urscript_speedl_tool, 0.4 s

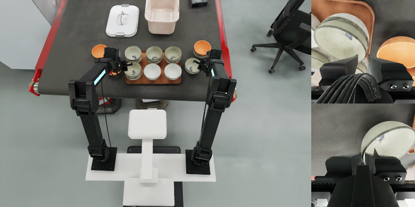R 293 891 605, -9 84 54, -89 -31 33, 8. L -211 844 577, 21 84 50, -97 24 0, 22. Camera 937, -1 93 37, 100 1 0

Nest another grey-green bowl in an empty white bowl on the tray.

speedl(in_tool([-0.019, 0.015, -0.047, 0.00, 0.00, 0.00]), a=5) # right
rq_move(255) # right
speedl(in_tool([-0.012, -0.004, -0.021, -0.01, -0.01, -0.01]), a=5) # left
rq_move(181) # left
